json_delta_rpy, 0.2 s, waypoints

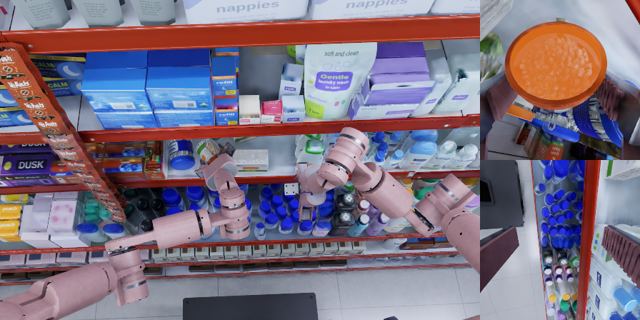R 382 -125 97, 23 7 -97, 97 -1 22, 81. L 539 103 29, 66 17 -73, -54 78 -31, 62. Camera 0 39 1188, 41 -1 -91, -4 -100 0

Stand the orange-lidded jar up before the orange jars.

{"right": {"position": {"x": 0.0, "y": -0.1, "z": 0.1}, "rotation": {"roll": 0.1, "pitch": 0.0, "yaw": 0.1}, "grip": 1.00}, "left": {"position": {"x": -0.3, "y": 0.2, "z": 6.6}, "grip": 0.26}}
